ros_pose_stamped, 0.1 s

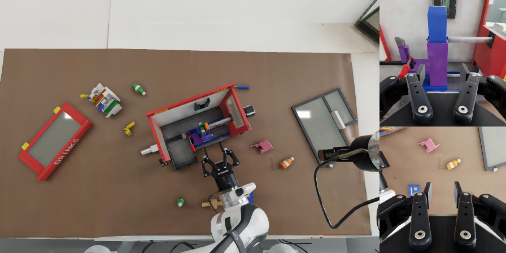R 457 -361 339, -1 0 -100, 7 -100 0, 36. L 487 -83 90, 92 33 -21, 34 -94 1, 60. Camera 451 20 890, 14 -2 -99, 0 -100 2
right_pose: {position: {x: 0.4569, y: -0.3607, z: 0.3387}, orientation: {x: 0.999, y: 0.033, z: -0.003, w: 0.000}}
right_gripper: {position: 0.0356}
left_pose: {position: {x: 0.4872, y: -0.0832, z: 0.0900}, orientation: {x: -0.765, y: -0.138, z: -0.620, w: 0.103}}
left_gripper: {position: 0.0597}

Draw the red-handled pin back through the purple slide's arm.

right_pose: {position: {x: 0.4568, y: -0.3605, z: 0.3387}, orientation: {x: 0.999, y: 0.033, z: -0.003, w: 0.000}}
left_pose: {position: {x: 0.4727, y: -0.0792, z: 0.0961}, orientation: {x: -0.767, y: -0.143, z: -0.616, w: 0.109}}
